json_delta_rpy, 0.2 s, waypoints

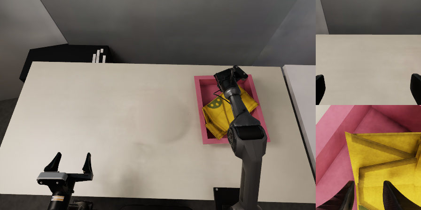R 545 -335 59, 25 -36 -90, -82 -58 1, 32. L 186 298 184, 97 1 -23, 1 -100 0, 100. Camera 62 -5 887, 43 1 -90, 3 -100 0

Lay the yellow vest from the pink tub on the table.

{"right": {"position": {"x": 7.3, "y": -2.0, "z": -11.6}, "rotation": {"roll": 1.1, "pitch": -0.7, "yaw": 0.4}}}
